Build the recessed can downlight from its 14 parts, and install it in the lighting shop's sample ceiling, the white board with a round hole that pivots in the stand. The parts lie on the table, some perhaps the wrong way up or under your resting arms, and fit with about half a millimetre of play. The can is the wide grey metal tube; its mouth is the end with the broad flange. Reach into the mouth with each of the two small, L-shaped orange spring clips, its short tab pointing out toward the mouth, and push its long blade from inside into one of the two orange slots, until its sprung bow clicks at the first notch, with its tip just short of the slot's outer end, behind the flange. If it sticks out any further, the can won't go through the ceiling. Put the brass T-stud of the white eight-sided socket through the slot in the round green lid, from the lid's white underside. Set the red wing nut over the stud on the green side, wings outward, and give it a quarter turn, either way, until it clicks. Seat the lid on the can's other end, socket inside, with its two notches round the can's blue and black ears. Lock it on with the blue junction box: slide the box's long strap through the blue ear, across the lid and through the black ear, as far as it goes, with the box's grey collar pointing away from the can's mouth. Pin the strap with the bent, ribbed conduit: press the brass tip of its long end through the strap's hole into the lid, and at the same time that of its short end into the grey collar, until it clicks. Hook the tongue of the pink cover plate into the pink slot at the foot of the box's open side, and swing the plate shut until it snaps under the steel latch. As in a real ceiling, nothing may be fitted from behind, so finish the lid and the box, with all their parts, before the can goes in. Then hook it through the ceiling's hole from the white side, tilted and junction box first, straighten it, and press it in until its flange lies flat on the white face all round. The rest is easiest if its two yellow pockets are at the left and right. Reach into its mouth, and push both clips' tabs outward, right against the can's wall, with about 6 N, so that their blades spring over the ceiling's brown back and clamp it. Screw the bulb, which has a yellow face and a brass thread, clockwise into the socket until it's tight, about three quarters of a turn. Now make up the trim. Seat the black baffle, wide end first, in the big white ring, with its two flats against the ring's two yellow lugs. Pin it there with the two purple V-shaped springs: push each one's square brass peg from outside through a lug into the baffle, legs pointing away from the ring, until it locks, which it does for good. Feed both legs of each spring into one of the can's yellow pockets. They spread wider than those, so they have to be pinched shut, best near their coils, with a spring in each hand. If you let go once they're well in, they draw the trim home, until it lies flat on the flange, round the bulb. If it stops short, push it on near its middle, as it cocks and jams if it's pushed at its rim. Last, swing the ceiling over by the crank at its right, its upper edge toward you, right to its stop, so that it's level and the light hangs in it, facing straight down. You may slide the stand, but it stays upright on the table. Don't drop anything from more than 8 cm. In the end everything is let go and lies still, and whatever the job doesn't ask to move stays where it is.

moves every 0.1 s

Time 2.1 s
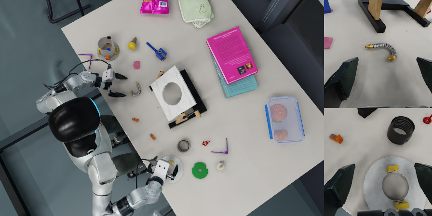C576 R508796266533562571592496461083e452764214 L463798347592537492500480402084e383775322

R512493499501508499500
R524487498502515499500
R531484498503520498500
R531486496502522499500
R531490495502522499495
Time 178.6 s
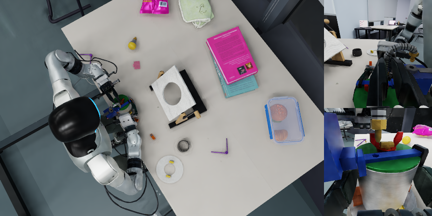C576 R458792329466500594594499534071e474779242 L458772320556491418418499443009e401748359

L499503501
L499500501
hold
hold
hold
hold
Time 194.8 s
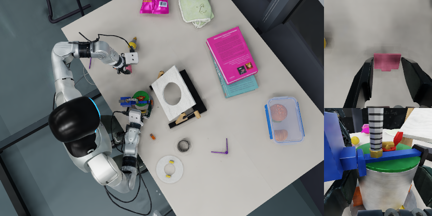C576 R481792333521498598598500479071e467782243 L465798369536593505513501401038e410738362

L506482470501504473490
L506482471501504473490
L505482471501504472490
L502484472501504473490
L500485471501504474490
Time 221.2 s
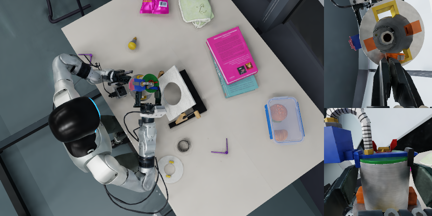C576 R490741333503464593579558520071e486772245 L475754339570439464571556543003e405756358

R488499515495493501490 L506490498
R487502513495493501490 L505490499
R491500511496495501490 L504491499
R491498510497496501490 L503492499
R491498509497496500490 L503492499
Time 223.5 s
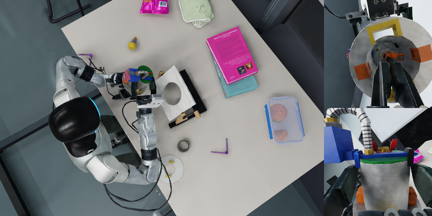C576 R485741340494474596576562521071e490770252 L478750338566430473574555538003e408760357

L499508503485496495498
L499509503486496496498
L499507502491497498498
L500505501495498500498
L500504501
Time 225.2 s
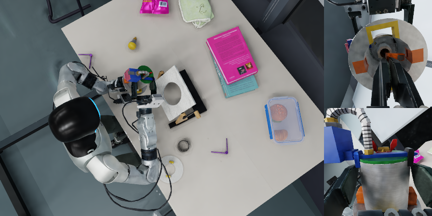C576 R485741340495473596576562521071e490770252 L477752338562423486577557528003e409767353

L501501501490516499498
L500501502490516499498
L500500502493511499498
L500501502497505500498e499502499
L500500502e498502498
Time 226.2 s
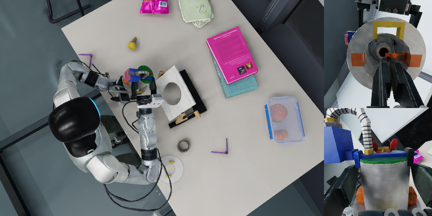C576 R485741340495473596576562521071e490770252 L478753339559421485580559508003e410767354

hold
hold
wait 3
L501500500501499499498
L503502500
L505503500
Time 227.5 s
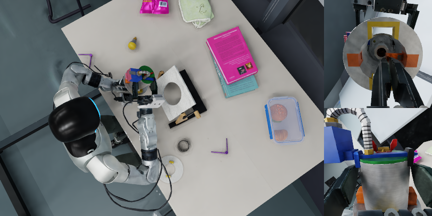C576 R486741340496474596576562520071e490769252 L480754339556419483583555509003e413770352

R497500500 L504504501
R496499500 L504503501
R496499500 L504503501
R496499500 L504503501
R497500500 L504503501
R497500500 L503503501
R497499500 L503503501
R497499500 L503503501
R497499500 L502503501
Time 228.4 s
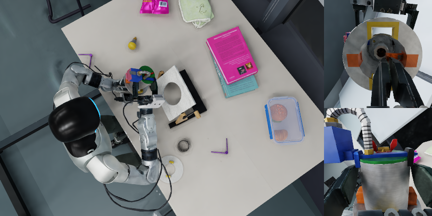C576 R486741340496474596576561520071e490769252 L481754339557419484582556509003e413770352

R497499500 L502503501
hold
R502502501
R502502501
R502501501
R502502500
R502502500
hold
R501501500 L501499500
R499500500 L501499501
hold
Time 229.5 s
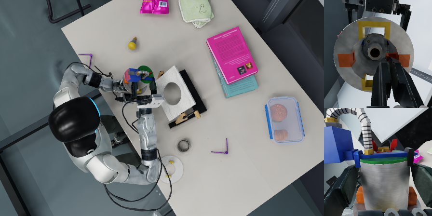C576 R485741340495474596576562521071e490769252 L481755339559421484581558510003e413770352

L501498501
R498499499 L500498501500500500514
R498499500 L500498501500500500512
L500498500501500499508
R498499499
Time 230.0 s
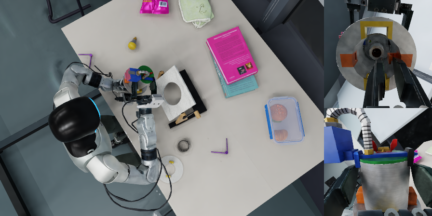C576 R486741340496474596576562520071e490770252 L481755339558420484581558509013e413770352

R498499499
R497499500
R498499500 L500502500
R498500500 L499504500
R498499500 L498506500
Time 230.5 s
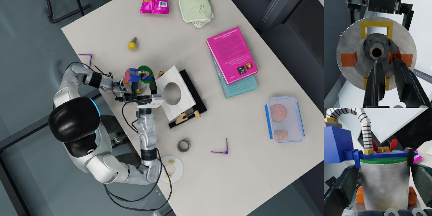C576 R485741340496474596576562520071e490770252 L481755339557420484582556509013e413770352

L497508500
L494512499e492508492
L492514498e490509491
L492510498
R506502501 L491504497
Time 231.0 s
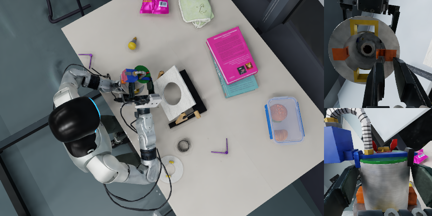C576 R482740340491472596575561525071e490770252 L479759340560421485580559511014e411773349

R509503501498504500490 L490504496
R508502501499503500490 L490505496
R505501500 L490505496
R503500500 L490506496e491506492
L490506495e491507491
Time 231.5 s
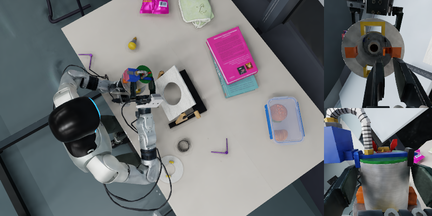C576 R484741340494473596575562522071e490770252 L476761340559420485581557511014e409773348

L493504496
L495505496
L496505497
L496506497
L496506497
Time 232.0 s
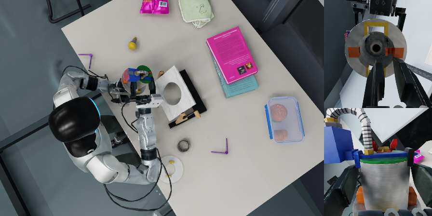C576 R484741340494473596576562522071e490770252 L476760339557420484582556510014e409774347

L496506497
L497505497
L498505498
L498505498
L499505499
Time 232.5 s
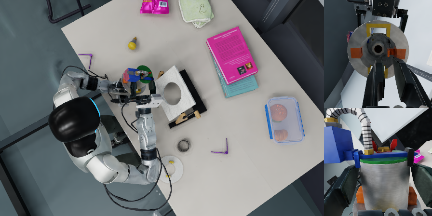C576 R484741340494473596576562522071e490769251 L475760339556419483583555510014e409774347

L499505499
L499505499
L499505499
L499505499
L499505499
L499505500
L500505500
L500505500
R505495487498501497490 L500505500
R511489474496502493490 L500505499
R511485465496502492490 L500505500
R510485465497500494490 L500505500
R514487465497500496490 L500505500
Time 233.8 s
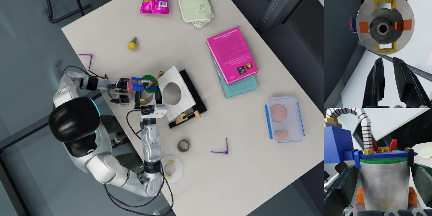C576 R491737328496480598583554514071e492762239 L475760339556419483583555510014e408774347

R517488466496500496490 L500505500e495504494
R519489466497500498490e491481469 L508501497496500507500e493504494
R520490467498499500490e488485473 L516496495494500512500
R524490466499499501490 L521490492493502514500
R527491466499500502490 L522482492493502511507
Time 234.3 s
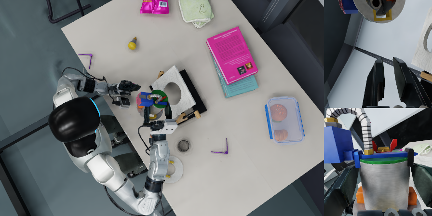C576 R500734313496486599584553511071e488753226 L480762337570430488571570507016e406775345

R527491466500500503490 L522481493493502510507
R528492465501500503490 L522482493494502509500
R529495465501500504490 L521483492495503510500
R530496466502499506490 L520484490495504510500
R530495466504499506490 L519484488495504510500
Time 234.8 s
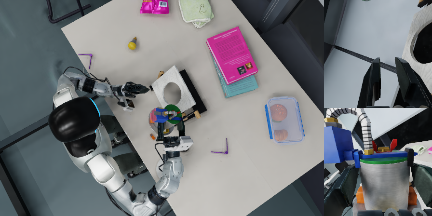C576 R510732300495484599582556513071e486754223 L489761334582444491557582501020e406774346

R532497468506498507490e505501505 L519485487495505510506
R533499469507498507490e508503510 L518486486496506510506
R534501470508497507490 L517487485496506510500
R522504479504499506490 L518488481497508512500
R510504490501499504490 L520489477497509515500
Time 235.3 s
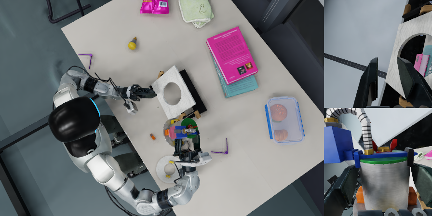C576 R524731288495473596577560521071e489754226 L498760328593465487534594492026e410773348

R500501497 L519490474498511516507
R499499498 L517491473498511516507
R499498498e501503503 L514493472500512516506
R499498498e501504504 L512494472501512517500
R500498498 L509496471502512517500
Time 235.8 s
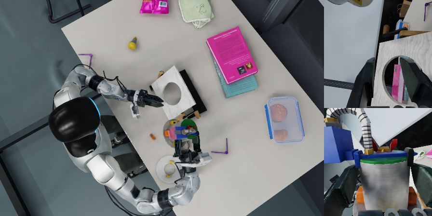C576 R524731287494473596576561522071e489754227 L505763318596494473503599490035e419771351

L508496471503513516500
L506498471504513516506
L504498472505513515506e526492501
L502500473506513515505
L501500475507513515500
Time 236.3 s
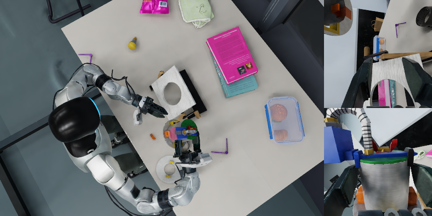C576 R524731287494473596576561522071e489754227 L508767306587523457474597499041e429768352

L500501477508512514500
L498503476509512515500
L497504479510512515505
L497504480510512514505
L496505482511512514500
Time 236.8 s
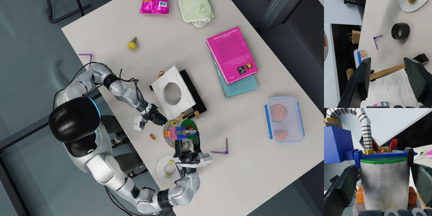C576 R524731287494473596576561522071e489754227 L507773297570551449451585519046e440762351

Re501504504 L495505482512512513500
Re501505504 L494505485512511513500
L493506486513511513500
L493505488513511512500
L493505489514510512500
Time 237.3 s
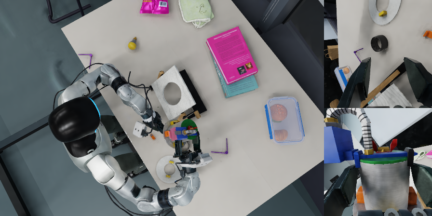C576 R524731287494473596576561522071e490755228 L503780292547575453438566543046e450756347

L492505490515510512500
L492506492515510511500
L492506494515509511500
L493505496516509511500
L494504496516508510500
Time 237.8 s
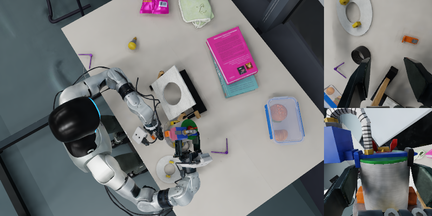C576 R524731287494473596576562522071e490755228 L499787289523592469434539564046e458750340

L494505497516508510500
L494505499516507509500
L496503499515506508500e513475482
L497500499512505506500e511474485
L498500500509504505500
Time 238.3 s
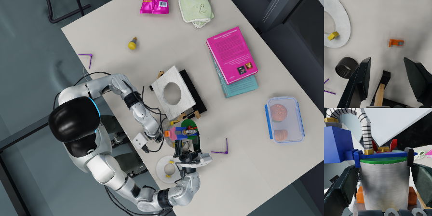C576 R524731287494473596576561522071e490755228 L496792289507599490436513576046e464743332

L497500498506503504500
L499498498507503503500
L500497498507504503500e506482485
L501497498506504502500e505480486
L501495498503502501500
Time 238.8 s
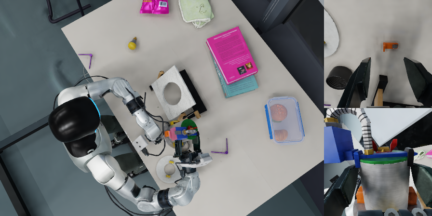C576 R524731287494473596576561522071e490755228 L494795289500600500439500579046e466740327

L500494497
L502491497
L503490496
L504490496
L504490496
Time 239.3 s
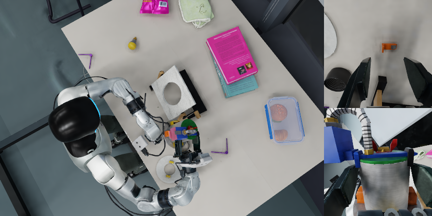C576 R524731287494473596576561522071e490755228 L494795290499600501439499579046e466739326

L502493496
L501495497
L501497498
L501498499
hold
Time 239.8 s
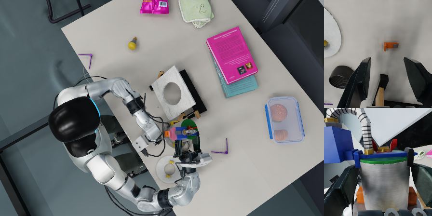C576 R524731287494473596576561522071e490755228 L494793289501600500439500579046e466738326

hold
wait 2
L500509500500500500486
L500516500500500500486
L501518502501500500492
L502516504502500499483
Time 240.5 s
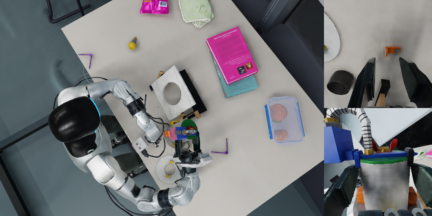C576 R524731287494473596576561522071e490755228 L494797288500600499439501580029e466740325

L502515503502500499484e501501496
L501514503502500500492e501500496
L499513503
L499512503
L499508502
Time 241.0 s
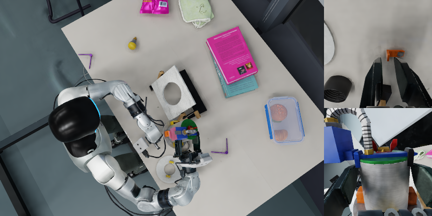C576 R524731287494473596576561522071e490755228 L495802288501600500440500580017e466741324

L500508502
L500510502
L500510503
L500507503
L500504503
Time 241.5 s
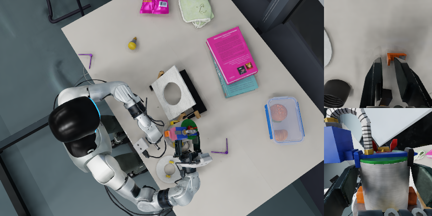C576 R524731287494473596576561522071e490755228 L494804288500600500439500579017e466742323

L500503503
L500503503
L500503503501500500483
L500502502501500500483
L500501502
L500501502
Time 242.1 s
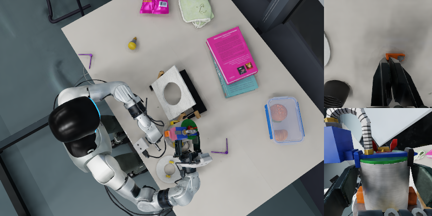C576 R524731287494473596576561522071e490755228 L494804288500600500440500580003e466742324

hold
hold
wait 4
L497487504498498499498
L495474507497496499498
L488472511492491498498
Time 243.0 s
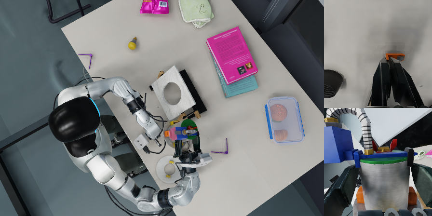C576 R524731287494473596576561522071e490755228 L494800293502600500435501576003e465740329

L481478509487488498498
L478483514485485497498
L476484512485486497498
L477484513485486496498
L478484512485486496498
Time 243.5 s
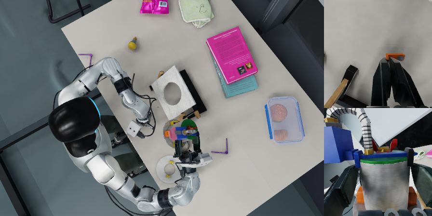C576 R524731287494473596576561522071e490755228 L485794304508598483418516555003e453738348

L480483513485486495498
L481483513485486495498
L481482515485486495498
L481482514485487494498
L482482514486487494498
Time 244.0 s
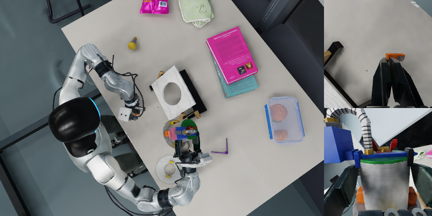C576 R524731287494473596576561522071e490755228 L476790315521593469408530526003e433737360

L482482514486487494498
L482482514485487494498
L483482514485487494498
L483482514485488494498
L484482514485488494498
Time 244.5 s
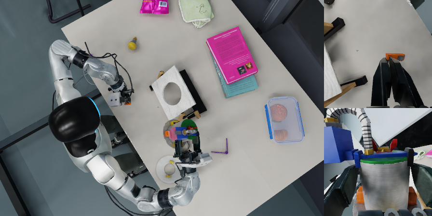C576 R524731287494473596576561522071e490755228 L468785325534585460407537498003e410733361

L485482515485487493498
L486482517485486493498
L492485505482493499498
L499487494479501503498
L503489488477506506498
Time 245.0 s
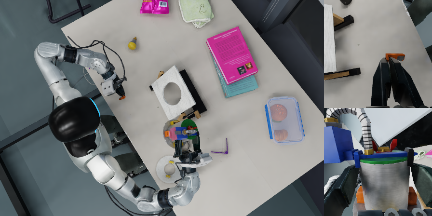C576 R524731287494473596576561522071e490755228 L463779331541573446409534477003e400728357

L503489491478505506498
L503488491478504505498
L504487492478503505498
L504487491477503505498
L504487492476502504498
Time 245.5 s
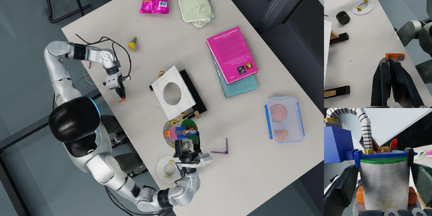C576 R524731287494473596576561522071e490755228 L463777327531558425405518476003e405733360

L504487493476501503498
L504487493476500503498
L505486493477500502498e506519502
L505486494477499502498e505519501
R495512507500499501490 L507484496480498500498
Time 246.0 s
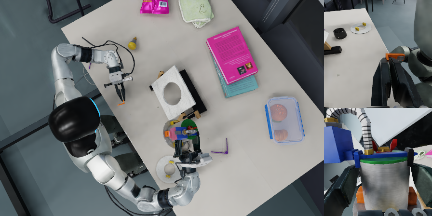C576 R524732287494473596576562522071e489756228 L464774324526529408404500473003e409741362

R491525515499498502490 L508483498482498498498
R489532518498498502490 L506486497484498499498
R486531519499498501490 L505487497484498499498
R482530520500497501490 L505487497483497499498
R480528520501497501490 L504488497484497499498
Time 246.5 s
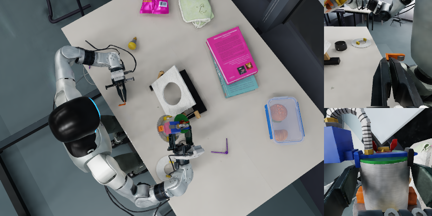C576 R518745295491472596572565526071e485766231 L465771322528507404404492472003e411746362

R476524519502497500490 L504488497484497500498
R472522520504497500490 L504489497484497500498
R470519519505497500490 L504489498484497500498
R467513519507497499490 L504489498484496499498
R463508518509498499490 L504489498483495499498
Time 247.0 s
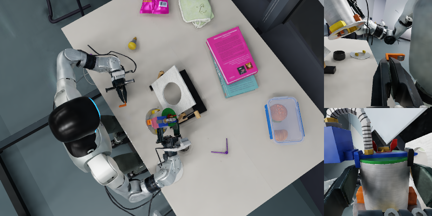C576 R507753302489465593570564532071e477775234 L466768320531489405406484471003e412750361

R463505517510498499490 L503489498484496499498
R462497515512499499490 L503488498483495499498
R460489513515500499490 L503488497481495499498
R467488509512500499490 L503489498485495499498
R470483506513501499490 L503489498484495499498
